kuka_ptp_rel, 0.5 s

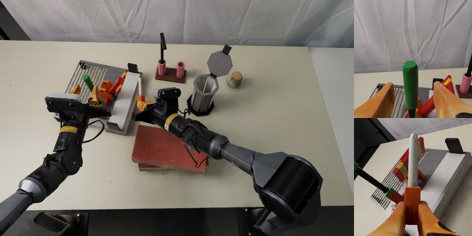R joints 45 102 -55 -4 -18 44, 349 63 182, 64 65 -41, 39 -74 -55, 15. L joints -26 72 -27 -38 -33 27, 357 213 256, 98 -7 -18, -8 -100 -1, 44. Camera 0 1 847, 41 -6 -91, -3 -100 5

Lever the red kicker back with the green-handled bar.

R: GRIP(0.0)
L: PTP_REL {A1 1.75, A2 3.45, A3 -1.83, A4 4.84, A5 -0.41, A6 -4.03}
L: GRIP(0.0)
